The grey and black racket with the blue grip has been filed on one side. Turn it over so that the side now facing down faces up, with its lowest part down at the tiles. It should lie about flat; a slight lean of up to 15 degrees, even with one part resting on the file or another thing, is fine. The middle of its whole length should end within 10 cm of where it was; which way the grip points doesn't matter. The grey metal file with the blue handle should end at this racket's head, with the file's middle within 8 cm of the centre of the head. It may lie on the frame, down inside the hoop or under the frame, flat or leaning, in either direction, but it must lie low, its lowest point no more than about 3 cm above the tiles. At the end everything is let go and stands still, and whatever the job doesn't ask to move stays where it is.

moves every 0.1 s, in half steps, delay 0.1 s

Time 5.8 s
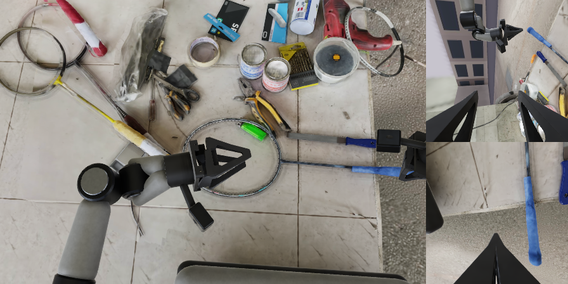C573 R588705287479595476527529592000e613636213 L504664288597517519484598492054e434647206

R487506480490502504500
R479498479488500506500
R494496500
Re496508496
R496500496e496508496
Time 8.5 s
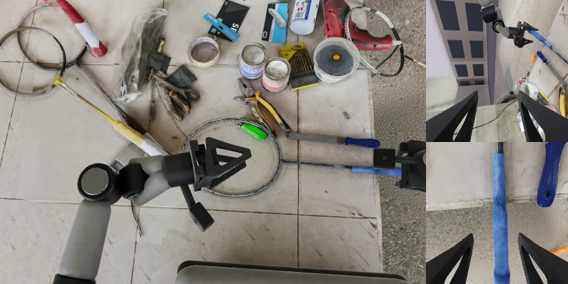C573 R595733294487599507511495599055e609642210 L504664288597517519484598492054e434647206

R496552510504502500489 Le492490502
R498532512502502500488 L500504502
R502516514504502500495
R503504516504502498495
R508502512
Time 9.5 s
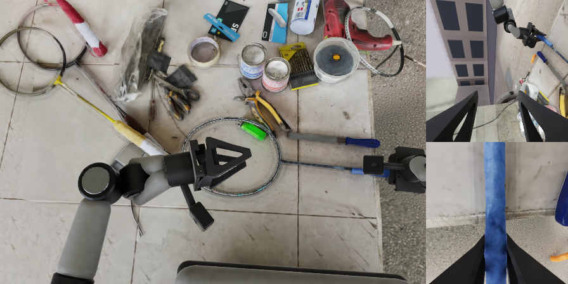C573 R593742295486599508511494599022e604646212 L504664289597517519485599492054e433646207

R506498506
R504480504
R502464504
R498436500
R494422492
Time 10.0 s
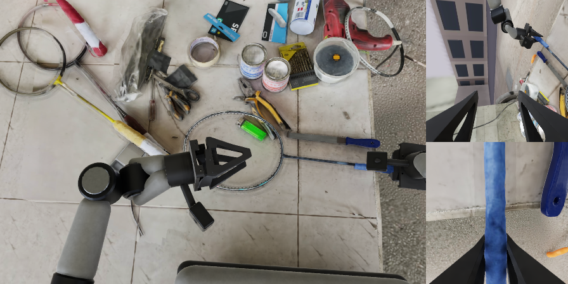C573 R594735297487599510512491599022e607643211 L504664289597517519485599492054e433646207

R485404477492512504490
R477400461484524503490
R469416455474530507490
R469436455468530511490
R469450457463530515490
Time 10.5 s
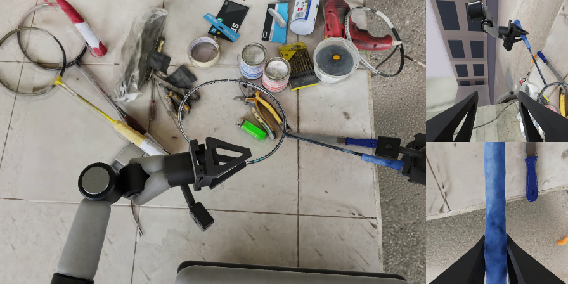C573 R589713290484599499533507594022e615636208 L504664289597517519485599492054e433646207

R467450465465526517490
R465452467465526521490
R459454465465526523490e507464528
R459458463465524525490e509460526 L502502500
R469458465467524523490 L504506500
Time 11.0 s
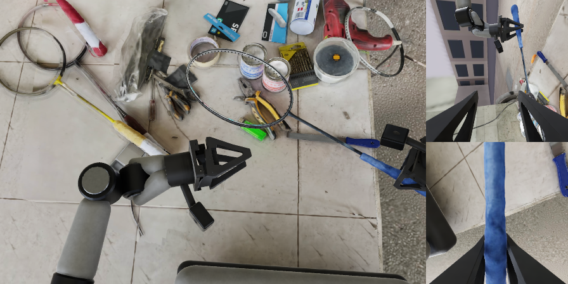C573 R580702281463590476549541577022e616631212 L504664289597517519484598492054e434646207

R477460463467528525490 L512512502
R467462459469528529490 L520518503
R465464457469526531490e512480496 L528524505
R462468449469522533490e514478492 L532526507
R466468453469518531490 L536524507
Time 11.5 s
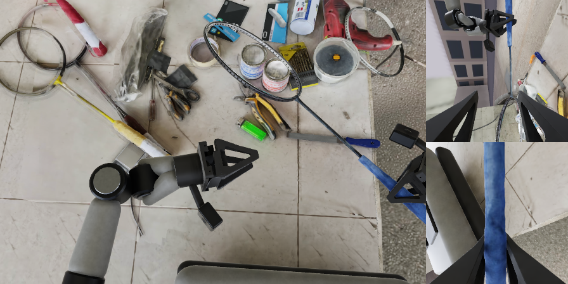C573 R571692271435568465548572550022e618627213 L509670289597518518484598492054e438649208

R470468453471516533490 L538522509
R462468447469510539490 L540522509
R458472439467504539490e508488492 L540520511
R456468441467500541490e506480500 L540514509
R466470445471498539490 L540512511
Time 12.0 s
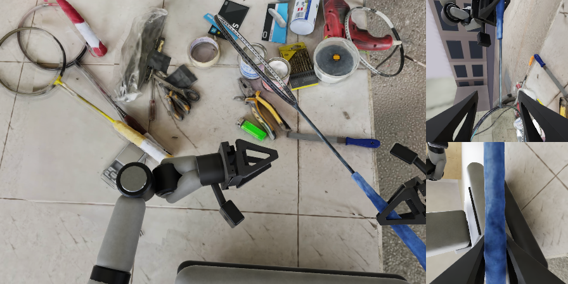C573 R561685259416534457525593525022e619626211 L518675291597517518484598492054e445654210

R473472457475498533490 L536508509
R473478459477498529490 L530506509
R481486471483498519490 L520502507
R492484488492500514490 L514502504
R496486496496500508490 L508502502
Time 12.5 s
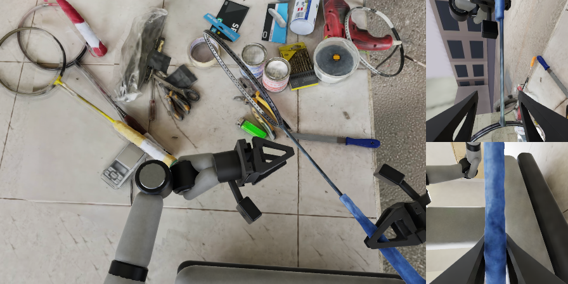C573 R556681251412510453505599511022e619623213 L524677292597516519485599493054e449656211

R498492496e500488508 L504504502
R500496496 L500502502
R500496498
R498496500
R498496498
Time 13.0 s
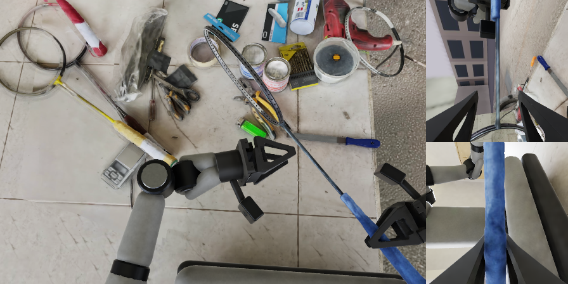C573 R556680251412508453504599509022e619621214 L525677293597517519485599493054e450657212

hold
L522502503498498498492
L542506505496496498492
L552510506496496500486
L542510507496496502491
L528510507498498502491
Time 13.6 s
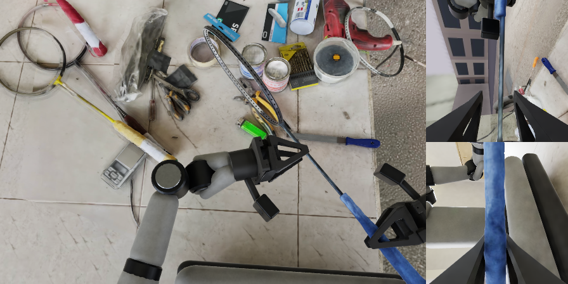C573 R556680251412508453504600509022e619621214 L533677294597516521486599490035e453658212

L518508503
L508506502498500502466
L502502500500500500468
L500502500500498500482
L500500500500498500494
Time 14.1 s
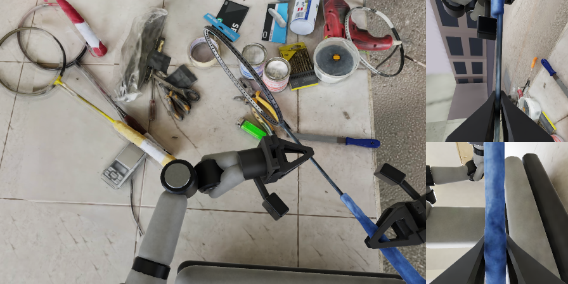C573 R556680251412508453504600509022e619621214 L535678294596517521485598490007e455659213

L500502500500500500494
L500500502500500500494
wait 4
R500500500500500500527
R500500500500500500527
R500500500500500500525
R500500500500500500506
hold
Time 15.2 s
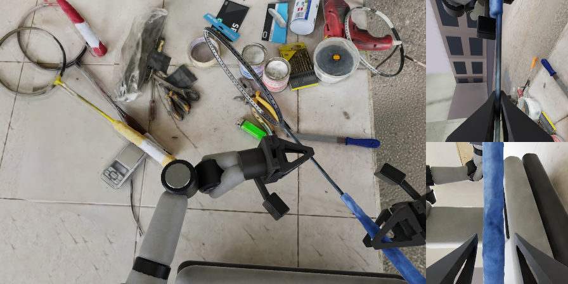C573 R556680251412508453504600509048e619619214 L535679294596516521485598489007e455659213

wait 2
R518500515508496494500
R537498529516492489500
R558498558531486479500 L500502498496500504494
R565496578539482473500 L502504496494500508494
R557500590543480471500 L506510492487500518494
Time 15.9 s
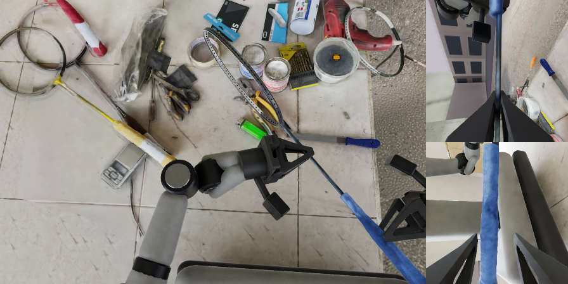C573 R566681259418526448514596526048e618613219 L535679294596519521483598487007e454658213

R547506588543480473500 L508514488479500527494
R530514573535484477500 L508518486475500537494
R524520569531486479500 L508522486473498541494
R518522563529488481500e475484533 L509524484471494539494
R514520560529490483500e475480531 L509526482469490537494
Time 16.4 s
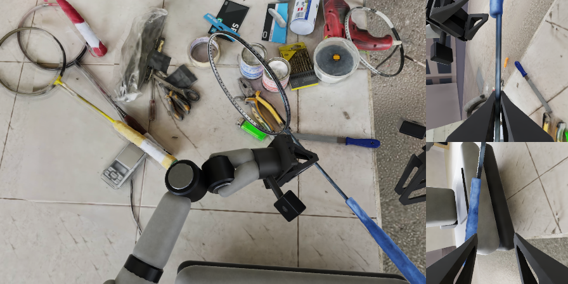C573 R575684276434555449525580554048e613607227 L538684292585551516456583466007e449655214

R510518554527490483500 L509528482469486537494
R506522552525488483500 L509526482469482535494
R504526548523490483500 L509526484469478531494
R504526546523490485500 L511528482469476529494
R504524546522490487500 L513528482469476527494
